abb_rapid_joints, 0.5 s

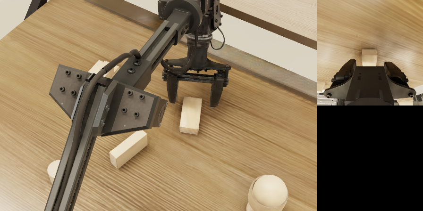R joints 8 53 -44 -6 104 -17, 410 34 32, -38 -18 -91, 40 -91 1, 51. Camera 3 -154 576, 53 32 -79, 53 -85 0
MoveAbsJ [8.4,53.0,-43.9,-6.1,103.9,-16.9], vmax, fine, tool0;
g_MoveTo 51.0;

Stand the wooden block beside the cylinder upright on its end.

MoveAbsJ [8.4,53.4,-42.5,-5.8,102.6,-16.0], vmax, fine, tool0;
